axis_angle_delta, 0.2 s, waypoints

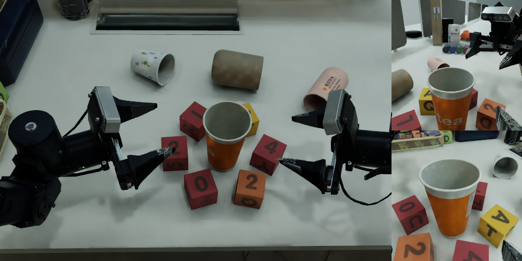R 359 -172 137, 33 90 -30, 94 -34 -1, 87. L 357 54 170, 35 -94 0, -94 -35 1, 87. Camera -5 2 703, 56 -1 -83, 0 -100 2

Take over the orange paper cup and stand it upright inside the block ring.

done
